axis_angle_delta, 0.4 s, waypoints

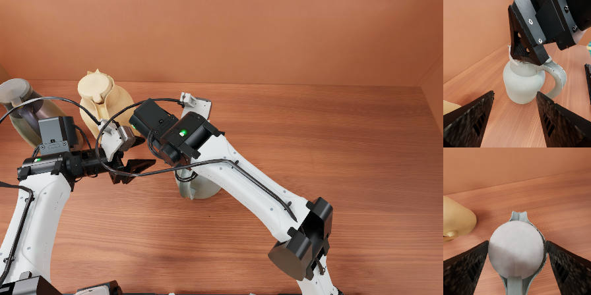R 365 56 252, 64 -12 -76, -22 -98 -2, 93. L 328 177 240, 45 -79 -42, -87 -50 0, 64. Camera 0 7 840, 50 -2 -87, 0 -100 2

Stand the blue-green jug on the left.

right position: 0.1 -0.2 2.0; rotation: 0.97 0.16 -0.20 1.4; gripper: 9.4
left position: 0.0 0.0 0.4; rotation: 0.06 0.33 0.94 1.5; gripper: 6.4
